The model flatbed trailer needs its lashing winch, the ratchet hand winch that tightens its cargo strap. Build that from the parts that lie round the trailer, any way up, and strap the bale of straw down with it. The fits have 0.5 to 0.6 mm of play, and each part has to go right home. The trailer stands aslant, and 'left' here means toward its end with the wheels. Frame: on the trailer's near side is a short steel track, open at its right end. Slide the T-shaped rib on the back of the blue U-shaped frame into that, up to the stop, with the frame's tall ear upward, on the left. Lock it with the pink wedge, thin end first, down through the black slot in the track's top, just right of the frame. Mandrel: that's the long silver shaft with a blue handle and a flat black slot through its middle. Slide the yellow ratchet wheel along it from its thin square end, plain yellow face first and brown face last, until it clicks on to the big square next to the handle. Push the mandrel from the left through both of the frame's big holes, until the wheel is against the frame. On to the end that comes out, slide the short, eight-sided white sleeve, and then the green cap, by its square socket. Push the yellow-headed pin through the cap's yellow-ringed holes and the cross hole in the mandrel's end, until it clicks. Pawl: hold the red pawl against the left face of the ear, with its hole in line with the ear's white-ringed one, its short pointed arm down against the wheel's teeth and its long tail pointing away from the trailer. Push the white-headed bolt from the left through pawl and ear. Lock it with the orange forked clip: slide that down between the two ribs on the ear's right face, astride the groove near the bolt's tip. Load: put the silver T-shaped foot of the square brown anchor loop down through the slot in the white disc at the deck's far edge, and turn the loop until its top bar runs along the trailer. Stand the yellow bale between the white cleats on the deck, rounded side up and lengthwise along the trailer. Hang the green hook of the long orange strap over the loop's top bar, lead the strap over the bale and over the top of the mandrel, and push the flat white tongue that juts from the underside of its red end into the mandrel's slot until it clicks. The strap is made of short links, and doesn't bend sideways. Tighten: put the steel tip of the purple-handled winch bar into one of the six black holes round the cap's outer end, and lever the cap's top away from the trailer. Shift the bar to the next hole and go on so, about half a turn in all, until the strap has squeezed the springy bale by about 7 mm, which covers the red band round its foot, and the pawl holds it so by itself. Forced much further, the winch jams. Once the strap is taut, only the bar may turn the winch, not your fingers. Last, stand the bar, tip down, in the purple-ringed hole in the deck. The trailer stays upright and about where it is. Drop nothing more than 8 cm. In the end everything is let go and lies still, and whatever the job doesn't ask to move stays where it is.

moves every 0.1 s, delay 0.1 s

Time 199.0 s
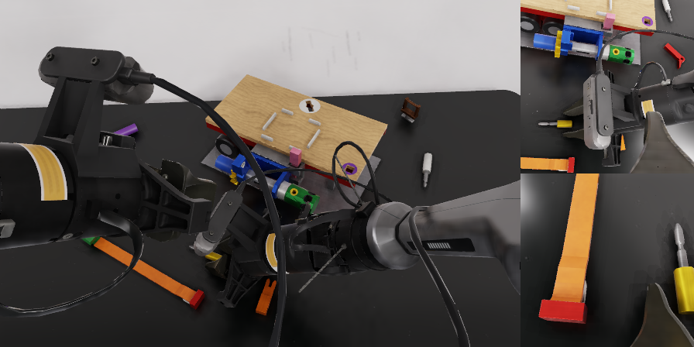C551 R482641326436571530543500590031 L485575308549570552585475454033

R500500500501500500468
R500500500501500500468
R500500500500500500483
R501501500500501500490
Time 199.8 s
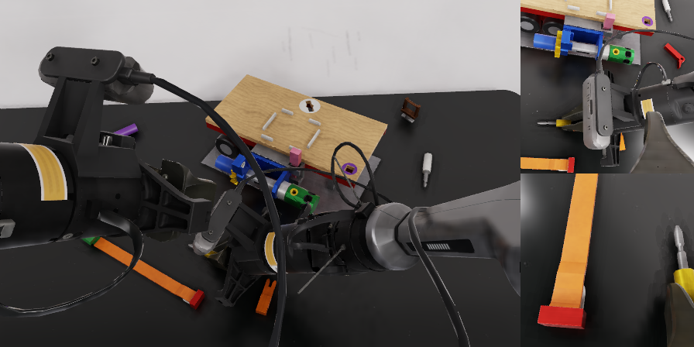C551 R481641326436570531543500590010 L485575308549570552585475454033

R501501499
R501501499
R501502499
hold
R501497499
R501494499
R506484498
R510474498
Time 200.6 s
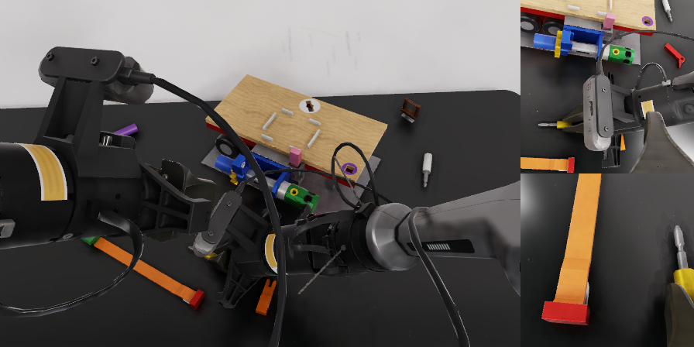C551 R482640325436571529542501591010 L485575308549570552585475454033

R519465495
R527462494
R534463494501504499490
R536465495500506499490
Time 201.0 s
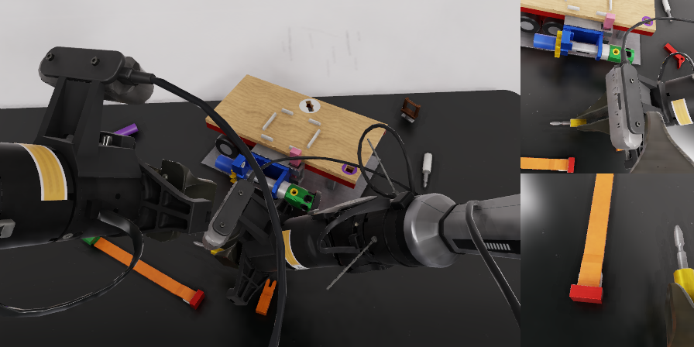C551 R488629322435570529541501591010 L485575308549570552585475454033

R536470502500512500490
R534474509499516502490
R533479517499521503490
R532482522499524504490
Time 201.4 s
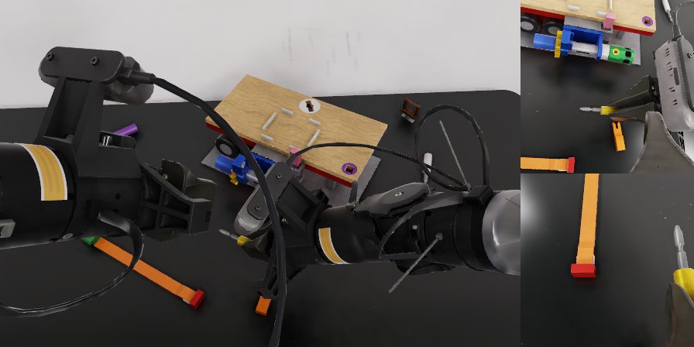C551 R497620321437569534551504586010 L485575308549570552585475454033

R532485524498526505490
R533486524497527505490
R534487522496527505490
R534488520496526505490
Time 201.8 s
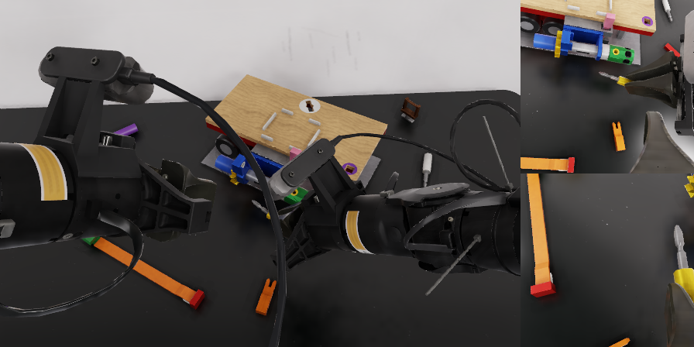C551 R506616327445568548572510568010 L485575308549570552585475454033

R534490517495526505490
R535492516494526505490
R535493514494526505490
R535494512493526505490
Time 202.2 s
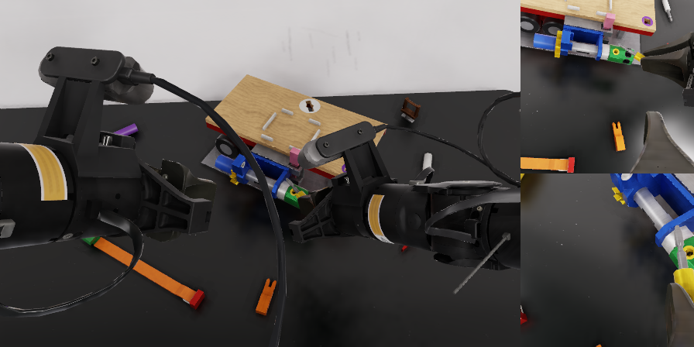C551 R516614332455568557586518547010 L485575308549570552585475454033

R534496509493526505490
R533497508492526506490
R532498506491526506490
R531498504490525506490
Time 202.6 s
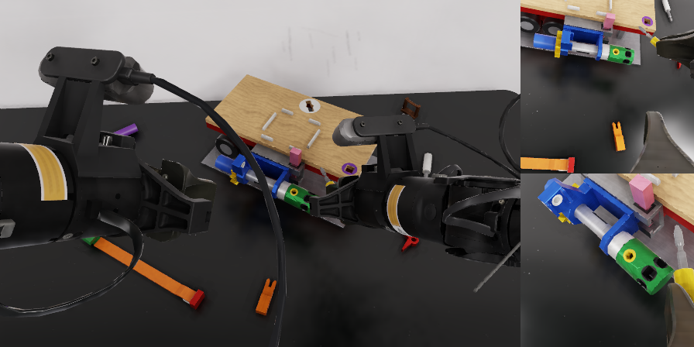C551 R525613334466571562594527521010 L485575308549570552585475454033

R528499502490524506490
R526499501490523506490
R522498501489522507490
R519497500489522508490
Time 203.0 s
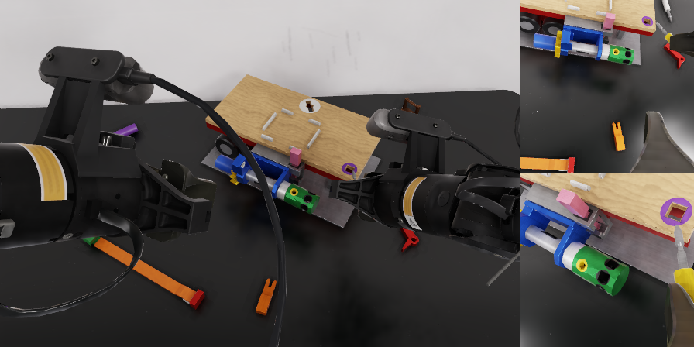C551 R532615333476577560594534493010 L485575308549570552585475454033

R515498498488522508490
R512499497488521508490
R509499496487520509490
R506500495486520510490
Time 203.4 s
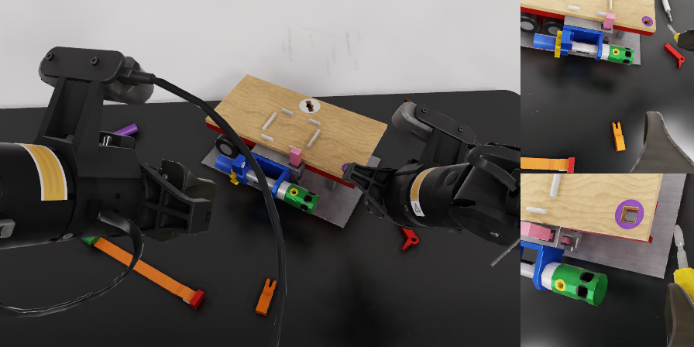C551 R536616332482582554586540468010 L485575308549570552585475454033

R501500494485519510490
R498501493484518510490
R494502493483517511490
R491502493483516511490
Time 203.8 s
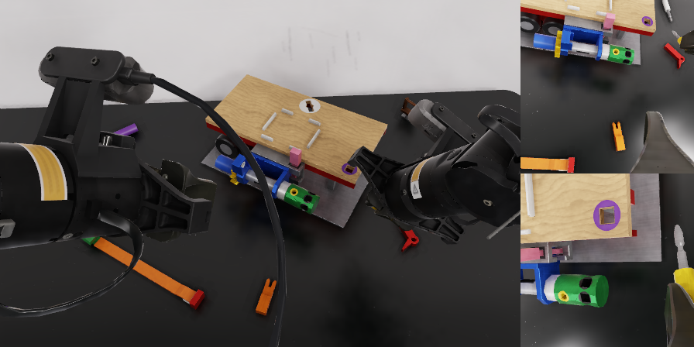C551 R535616330481588544572543446010 L485575308549570552585475454033

R486501493482515512490
R482499493482514513490
R479497493482513514490
R476496493482512514490
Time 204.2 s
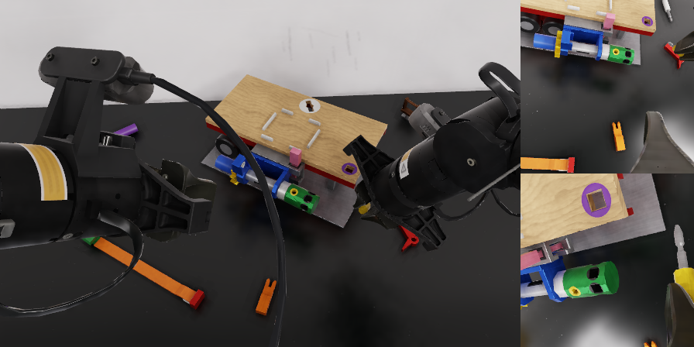C551 R530616328475591532556541428010 L485575308549570552585475454033

R476494494484509513490
R476493495485508512490
R477492496486507511490
R478492497487506511490
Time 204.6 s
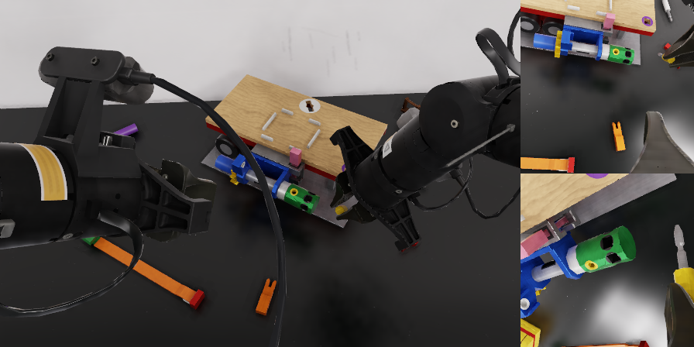C551 R522614327465591521544536418010 L485575308549570552585475454033

R477492497487505511490
R477491497487504511490
R473488498487504512490
R470486499486504513490
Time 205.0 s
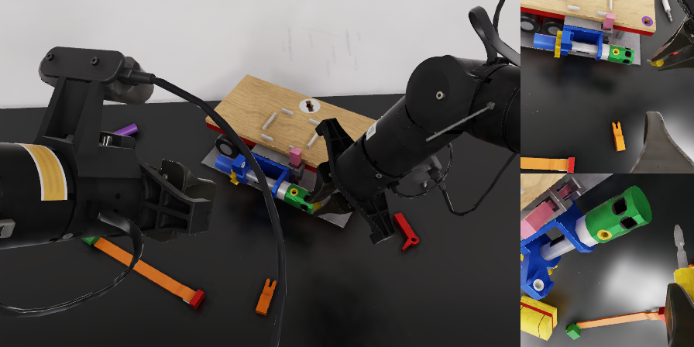C551 R514612327455589513535530411010 L485575308549570552585475454033

R471484504486503514490
R473484507486502514490
R482488505490501510490
R492491509494500507490
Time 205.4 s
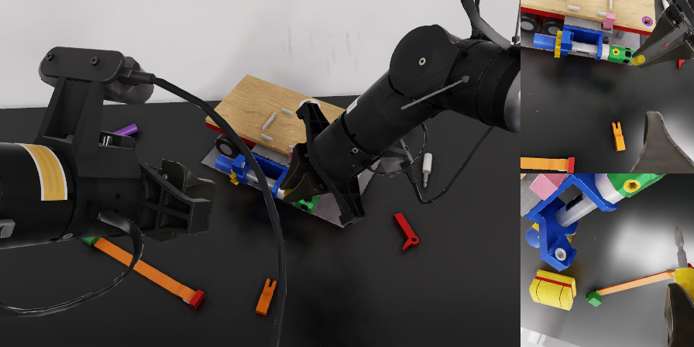C551 R506608330444583505527523407010 L485575308549570552585475454033

R499494512496499505490
R502495515496499504490
R501495509497498503490
R501498506498498502490
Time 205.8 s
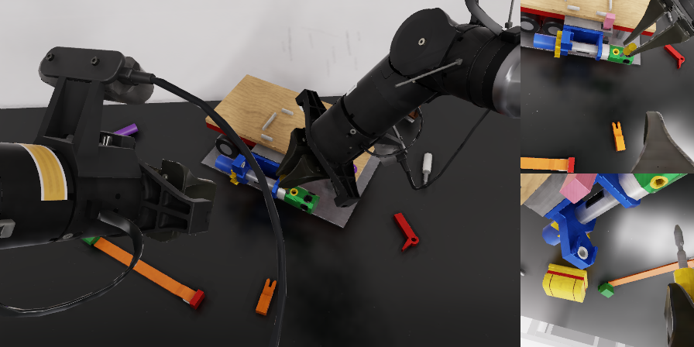C551 R506608335441581503525522406010 L485575308549570552585475454033

R501499504499498502490
R502500505
R503500505
R502499504
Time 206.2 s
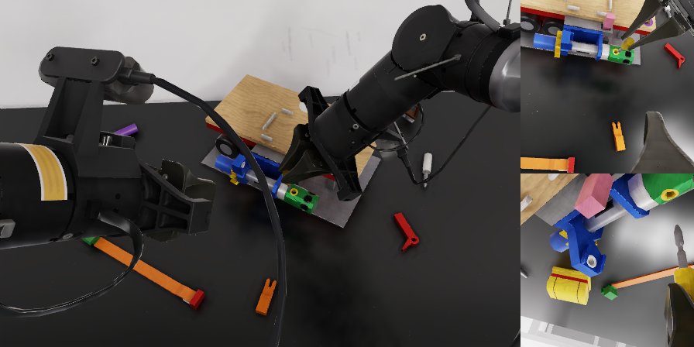C551 R507609337441581503525522406010 L485575308549570552585475454033

R501500503
R500501501
hold
hold
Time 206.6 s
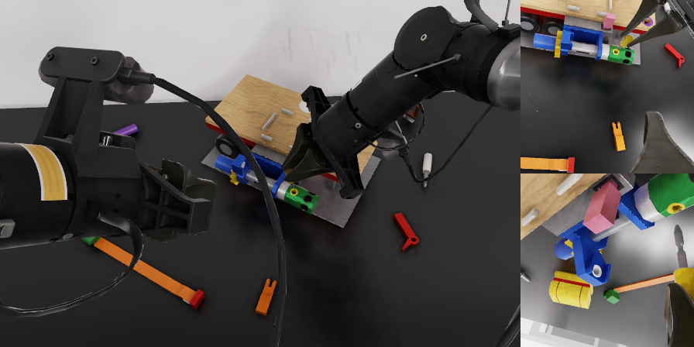C551 R508610338441581503526522406010 L485575308549570552585475454033

R499498499
R499498499
R499498499
R499498499
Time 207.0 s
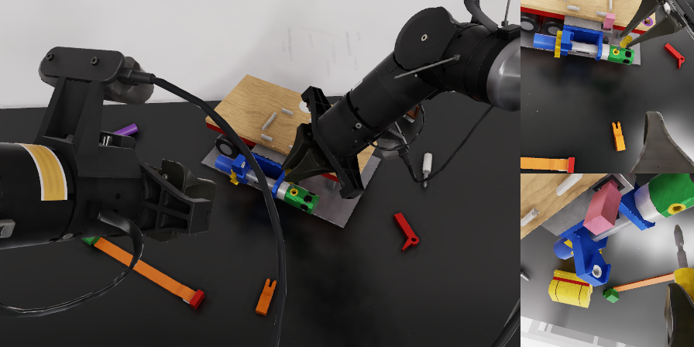C551 R508610338440580502526521406010 L485575308549570552585475454033

hold
hold
hold
hold
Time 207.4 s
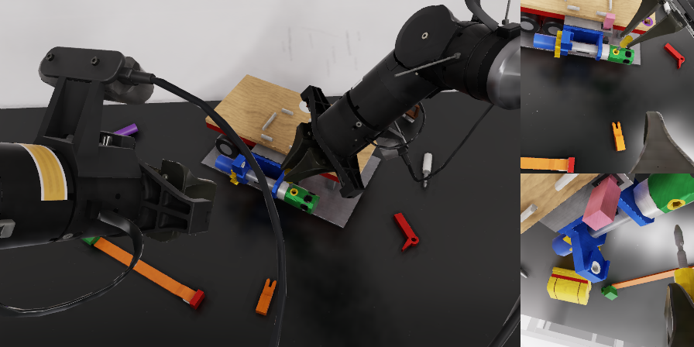C551 R508609338440580501526521406010 L485575308549570552585475454033

R501502501
R502505501
R503507501
R504509501
R503508500
R502507500
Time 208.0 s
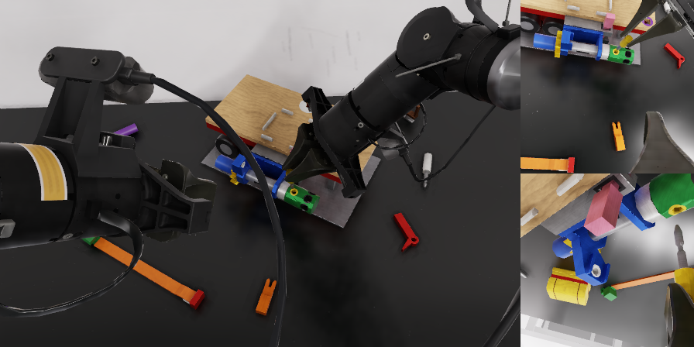C551 R508611338439580501527521406010 L485575308549570552585475454033

R502505499
R501505499
R501504499
R501504500
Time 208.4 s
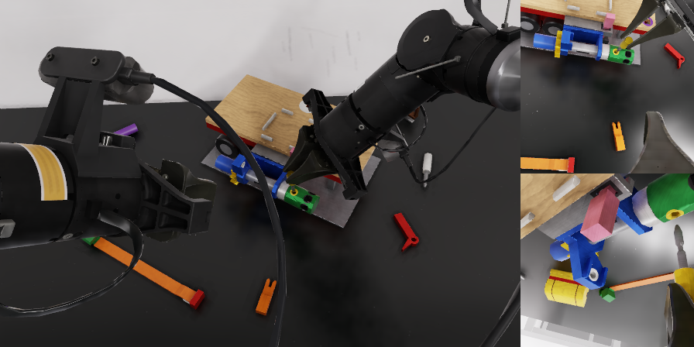C551 R508611338440580500527521406010 L485575308549570552585475454033

R501503500
R501502501
hold
hold
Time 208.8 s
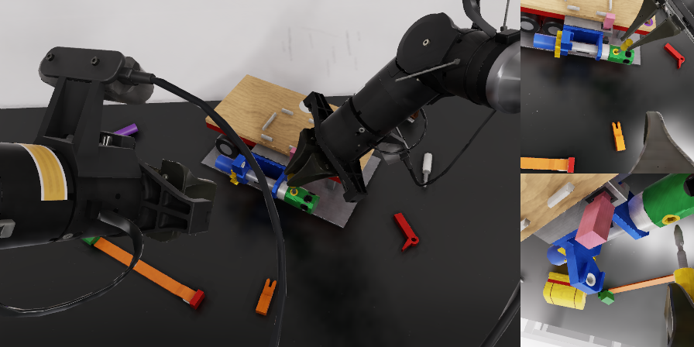C551 R509612338440580500527521406010 L485575308549570552585475454033

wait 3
R500500501
R500500502
hold
hold
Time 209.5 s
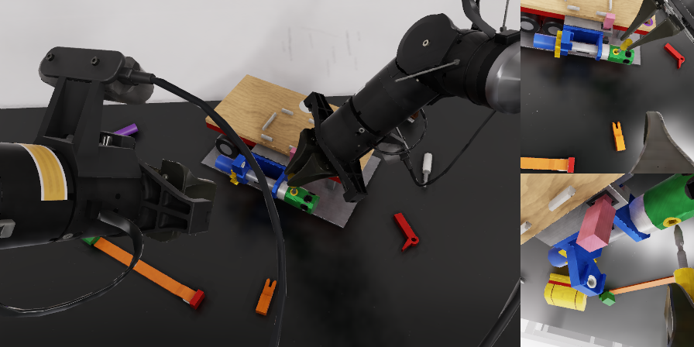C551 R509612338440580500527520406010 L485575308549570552585475454033

R499498501
R499498501
R499498501
R499498501
R499498501
hold
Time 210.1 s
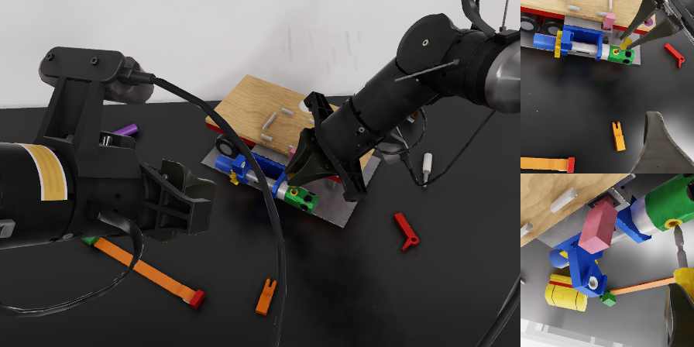C551 R509612338440580501527521406010 L485575308549570552585475454033

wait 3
R500501500
R500502500
R500503500
R500504500
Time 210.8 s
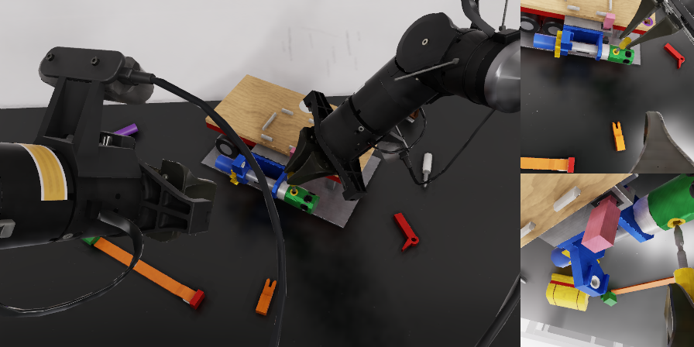C551 R509612338440580501527521406010 L485575308549570552585475454033

R500506500
R501507501
R501509501
R501511501
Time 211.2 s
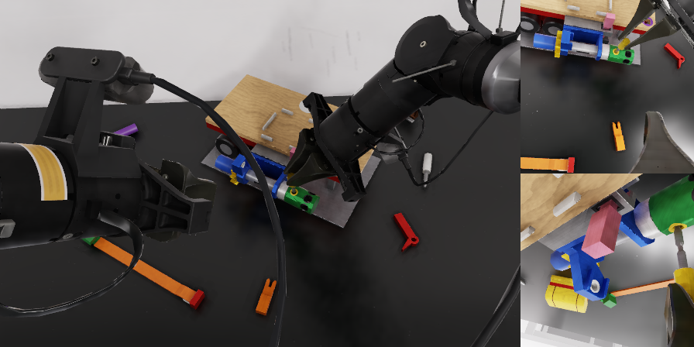C551 R509613339440580500527521406010 L485575308549570552585475454033

R501509500
R502510500500501498490
R502510500
R501510500
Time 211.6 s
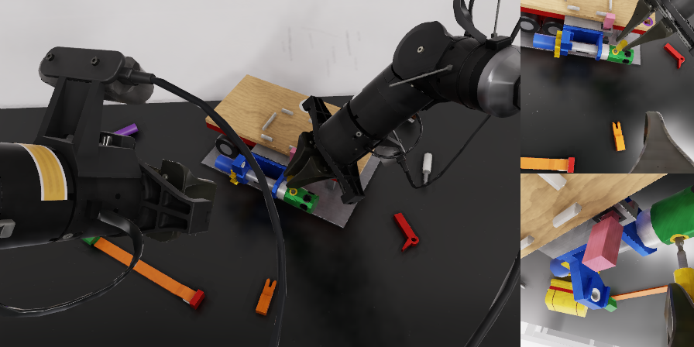C551 R509615339440580501527521406010 L485575308549570552585475454033

R502511500
R502512501
R502511501
R502511501
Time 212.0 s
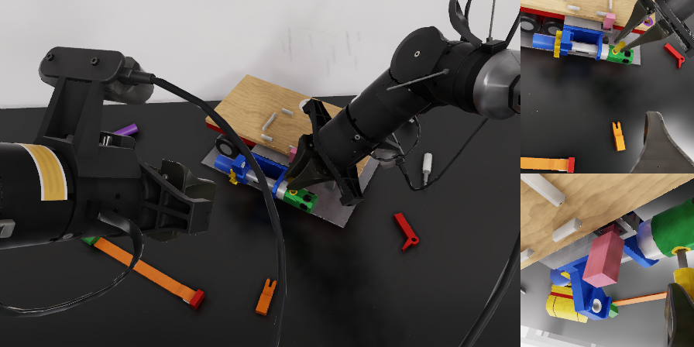C551 R509617340441580501526521406010 L485575308549570552585475454033

R503512501
R502509500
R502507500
R502506499
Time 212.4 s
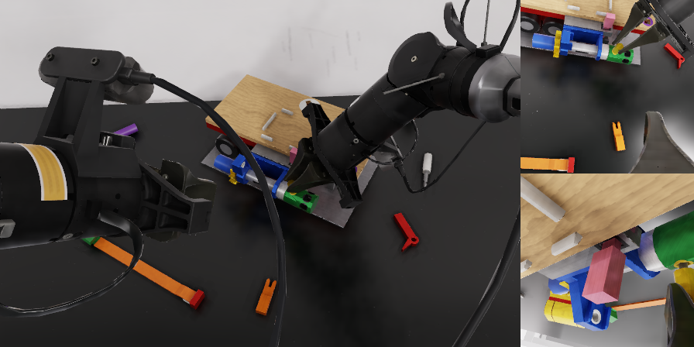C551 R509619340441581501527521406010 L485575308549570552585475454033

R502505499
R502505499
R502505499
R502504499
R502503499
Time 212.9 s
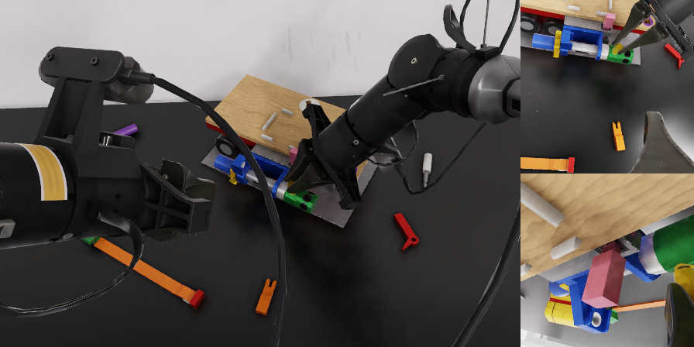C551 R509620340441581501527521406010 L485575308549570552585475454033

R501502499
R501501499
R501501499
R501501499
hold
hold
R505508501500500497490
R510515502500500495490
R513520502500500494490
R515524502500500493490
R514523502500500493490
R514523502500500493490
R514523502500500493490
R514523502500500493490
R508514501499500496490
R503505500499500499490
R501502499499500500490
R499499499499500501490
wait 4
R500500500500500500514
R500500500500500500510
R500501500500500500507
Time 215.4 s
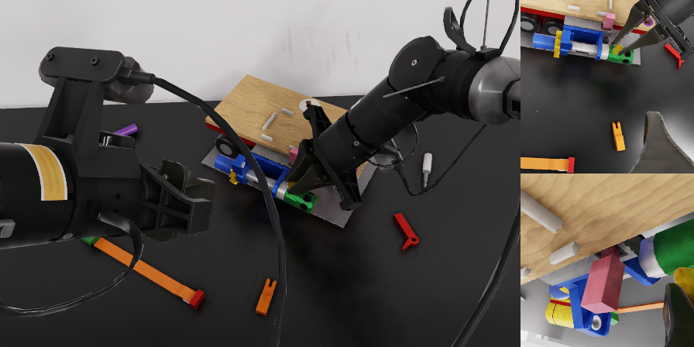C551 R510621340441581501526520406020 L485575308549570552585475454033

R499498500
R498497500
R498497501
R500495501
R502494501
R505490500
R508486500
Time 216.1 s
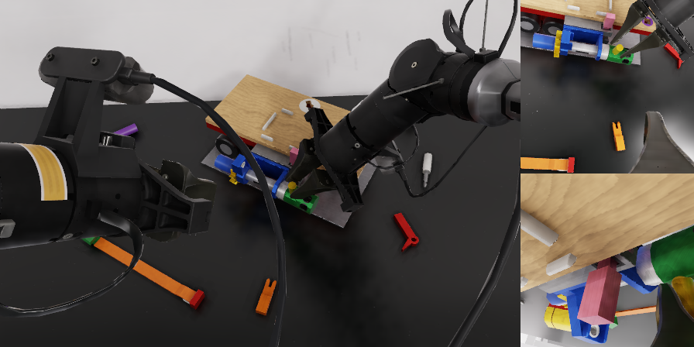C551 R510621341441581501526520405019 L485575308549570552585475454033

R514482496502497499500
R518481493503494497500
R523484488506489494500
R525489484507485493500
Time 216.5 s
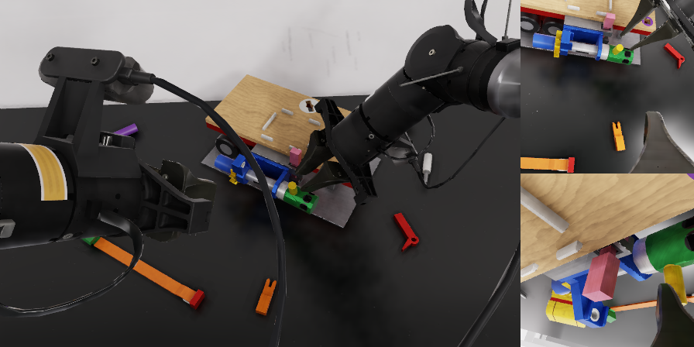C551 R515616340443582501530523407019 L485575308549570552585475454033

R527494483509482491500
R527497483510480491500
R527498484510479490511
R526499485510479490511
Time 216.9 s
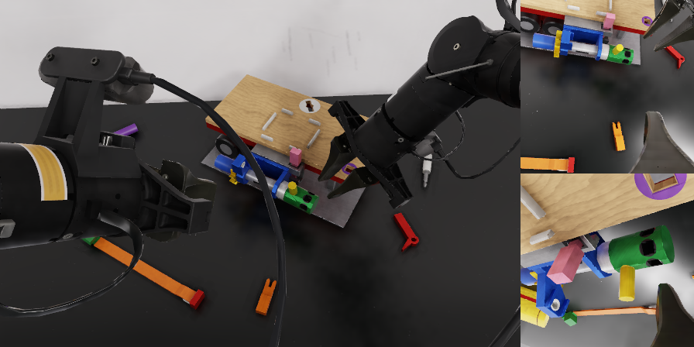C551 R523615335450587499550528418024 L485575308549570552585475454033

R526499487510479490506
R526500489511479490500
R525501491511479490500
R524501492511479490500
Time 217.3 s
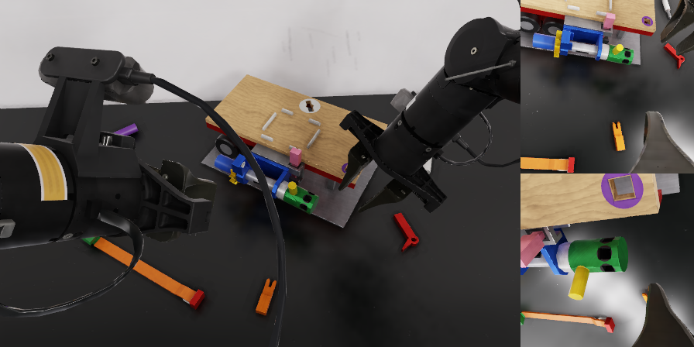C551 R530616331459591499570530435030 L485575308549570552585475454033

R523502494511480490500
R523503496511480490500
R521504498512480490500
R520504501513480490500
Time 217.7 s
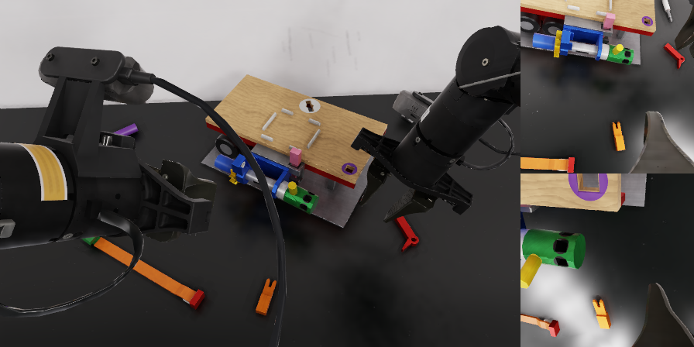C551 R537617328469595499585528456030 L485575308549570552585475454033

R519505504513479490500
R518505505513479490500
R517506506513479490500
R516506507513479490500
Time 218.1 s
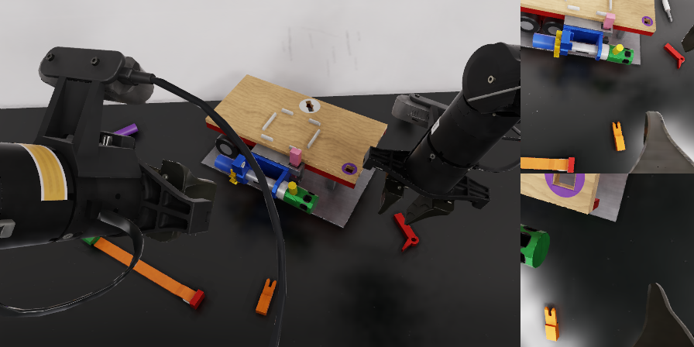C551 R544620329478597505595522479030 L485575308549570552585475454033

R514507510513479490500
R513507511513479490500
R512507512512480491500
R510507512511482492500
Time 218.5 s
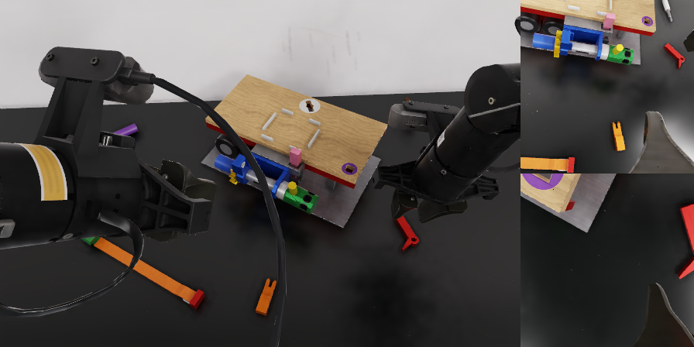C551 R549624331486598512599514502030 L485575308549570552585475454033

R507505511510485494500
R505504510508487495500
R504504509507489495500
R503504508507490495500
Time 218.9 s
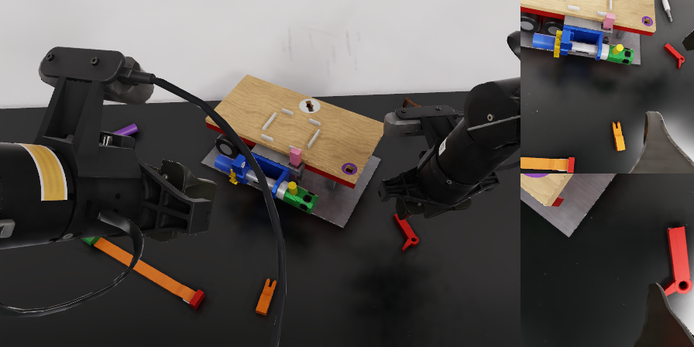C551 R551626334489598518598507518030 L485575308549570552585475454033

R503505507506491495500
R503505507505492496500
R502505507504492496500
R501504505503494498500
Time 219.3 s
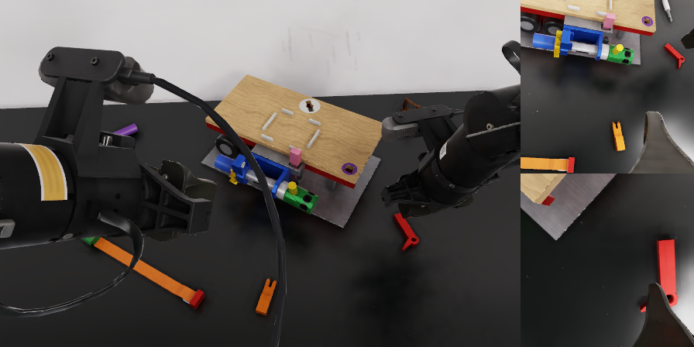C551 R552627336492597522597502526030 L485575308549570552585475454033

R500502503502497498500
R499501502
R499501502
R499501502
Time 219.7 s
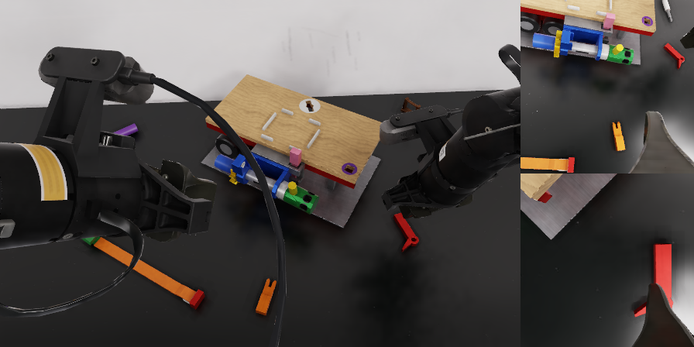C551 R553628336493597523596501528030 L485575308549570552585475454033

R499500502
R499500502
hold
hold
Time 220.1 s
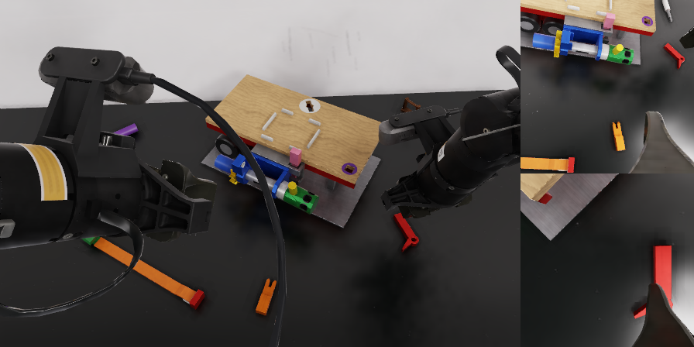C551 R552628336493597523596500529030 L485575308549570552585475454033

hold
hold
R499504501
R499509502501499501500
R498517504
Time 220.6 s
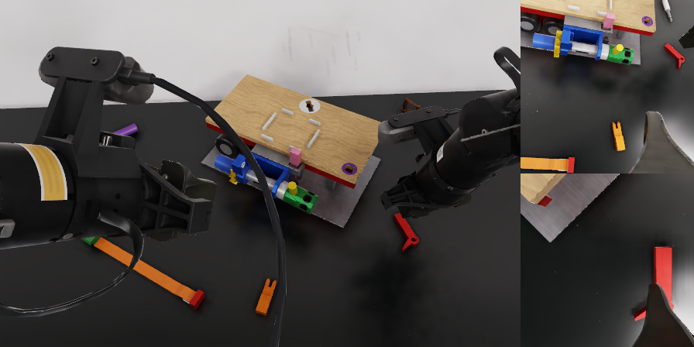C551 R552629337493597524596500529030 L485575308549570552585475454033

R498522504
R497520502
R498517501
R498514501
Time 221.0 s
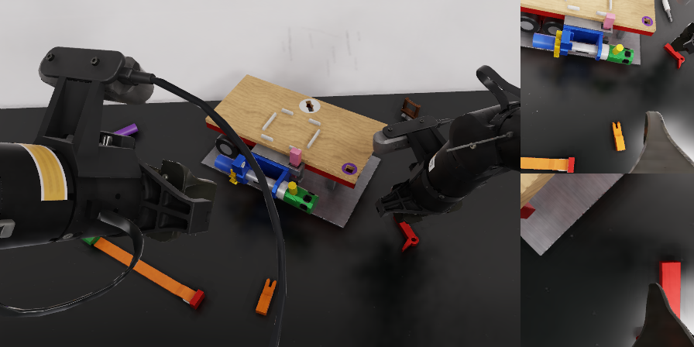C551 R552635339493597525596500529030 L485575308549570552585475454033

R498513501
R498512500
R499510499
R499510499
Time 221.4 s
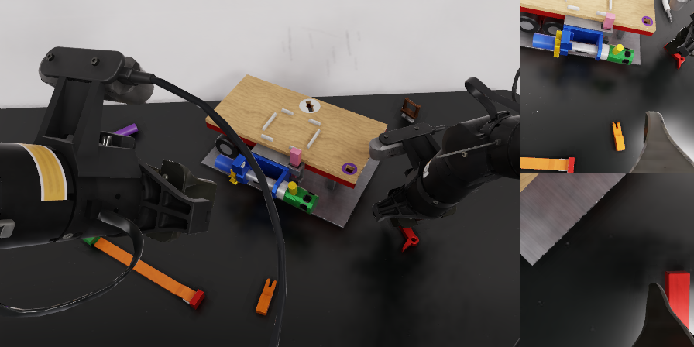C551 R552639339493597525596500529030 L485575308549570552585475454033

R499510499
R499509499
R499506498
R499503498
